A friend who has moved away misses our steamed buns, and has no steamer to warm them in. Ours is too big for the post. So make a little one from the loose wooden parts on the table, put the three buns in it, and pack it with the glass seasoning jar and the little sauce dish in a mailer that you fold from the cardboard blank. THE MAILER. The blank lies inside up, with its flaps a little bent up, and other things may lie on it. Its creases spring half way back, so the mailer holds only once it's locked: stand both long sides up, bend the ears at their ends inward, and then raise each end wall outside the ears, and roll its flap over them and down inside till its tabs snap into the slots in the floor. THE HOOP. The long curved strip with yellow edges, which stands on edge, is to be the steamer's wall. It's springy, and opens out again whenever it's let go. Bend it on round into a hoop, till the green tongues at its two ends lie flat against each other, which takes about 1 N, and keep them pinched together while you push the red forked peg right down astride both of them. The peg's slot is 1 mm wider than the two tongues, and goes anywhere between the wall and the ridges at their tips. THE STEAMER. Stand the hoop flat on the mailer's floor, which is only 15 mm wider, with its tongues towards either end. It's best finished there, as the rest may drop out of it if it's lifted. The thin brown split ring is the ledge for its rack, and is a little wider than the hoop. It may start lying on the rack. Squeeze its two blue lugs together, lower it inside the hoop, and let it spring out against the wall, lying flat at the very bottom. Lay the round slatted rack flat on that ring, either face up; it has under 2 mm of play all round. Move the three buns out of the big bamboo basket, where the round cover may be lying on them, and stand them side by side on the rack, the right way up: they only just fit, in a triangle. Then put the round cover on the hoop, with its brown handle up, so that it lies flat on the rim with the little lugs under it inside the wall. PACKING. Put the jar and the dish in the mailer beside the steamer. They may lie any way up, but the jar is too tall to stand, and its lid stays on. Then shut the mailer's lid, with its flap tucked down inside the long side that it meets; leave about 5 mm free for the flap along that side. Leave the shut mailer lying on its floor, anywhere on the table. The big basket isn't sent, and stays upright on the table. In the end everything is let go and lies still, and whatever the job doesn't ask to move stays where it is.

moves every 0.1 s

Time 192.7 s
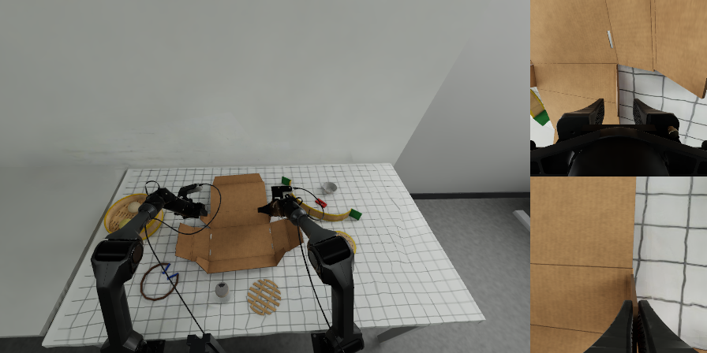C546 R510711400479582553597511521003 L436711391548584526412546511038

R503499490526497506498 L504496486499512508500
R504500489526497505498 L504497486499512508494
R504501489526497505498 L504496486500512508494
R503503493518498503498 L509496490498500514487
